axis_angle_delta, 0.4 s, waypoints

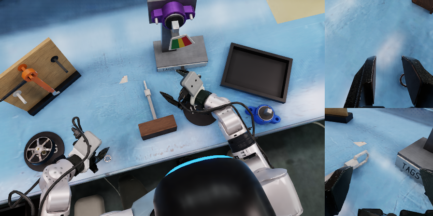R 343 -48 59, 71 65 -28, 68 -73 3, 82. L 198 195 46, 41 -49 -77, -78 -62 -2, 29. Camera 80 40 720, 27 -6 -96, -23 -97 0

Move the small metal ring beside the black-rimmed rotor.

left position: -4.9 1.9 0.6; rotation: 0.67 0.61 -0.43 11.9; gripper: 2.8
